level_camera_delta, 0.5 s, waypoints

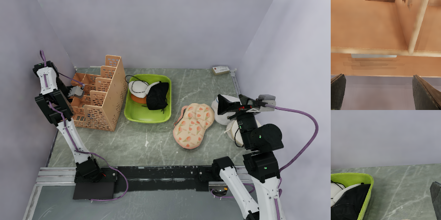R 264 527 384, -15 -20 97, 96 20 19, 90. L -542 874 569, 14 99 -9, 1 -9 -100, 60. Camera 957, 3 85 52, 100 -4 0

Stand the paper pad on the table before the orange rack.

R500500500 L497538501497501498501
